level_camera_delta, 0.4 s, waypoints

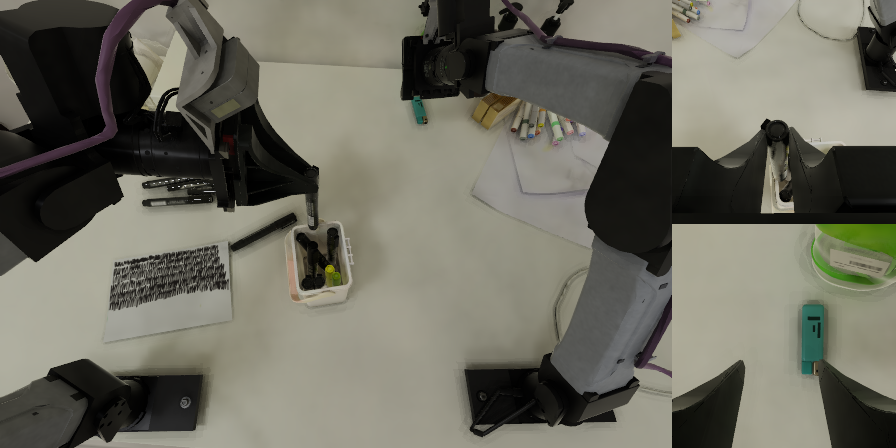R 165 478 500, -13 68 72, 99 4 14, 55. L -30 298 184, 98 21 6, 7 -5 -100, 16. Camera 564, 0 92 39, 100 -1 0

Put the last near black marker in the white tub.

R518519508500501496501 L505489487502500494484
